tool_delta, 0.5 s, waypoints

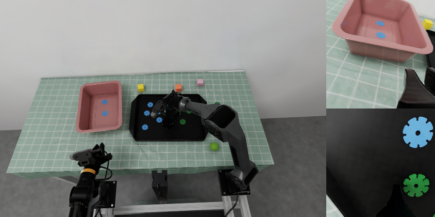R 29 905 425, 0 100 -1, 48 1 88, 47. L -289 799 260, -2 43 90, 96 -26 14, 18. Camera 932, -1 87 49, 100 1 0

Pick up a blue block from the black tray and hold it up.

R502500483500501500501 L500500500500500500499
